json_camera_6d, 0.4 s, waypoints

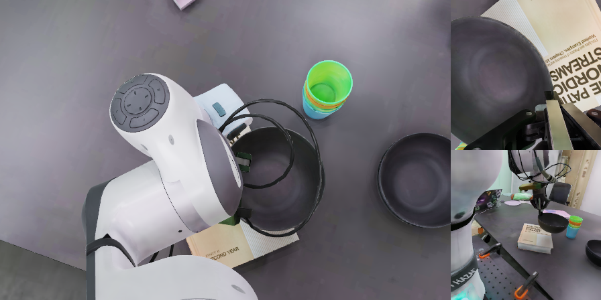R -5 29 915, 25 22 94, -95 -12 29, 3. Camera 1061, 0 -22 -98
{"arm": {"position": [-0.005, 0.029, 0.915], "rotation": [-0.177, 0.968, -0.179, -0.951, -0.122, 0.285], "gripper": 0.003}}

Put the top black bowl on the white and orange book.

{"arm": {"position": [-0.059, 0.027, 0.923], "rotation": [-0.187, 0.960, -0.210, -0.943, -0.116, 0.311], "gripper": 0.000}}
